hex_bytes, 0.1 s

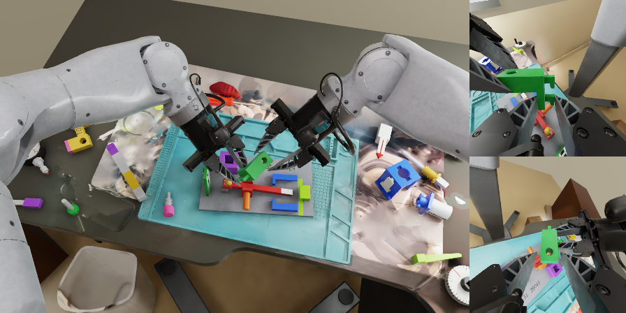R 58 608 325, -69 67 -26, -66 -46 59, 39. L 10 648 307, 57 66 -48, -69 8 -72, 24. Camera 790, 0 88 48, 100 0 0

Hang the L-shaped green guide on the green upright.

7FD7FF7F9800800800FFF800800800800800800FFF
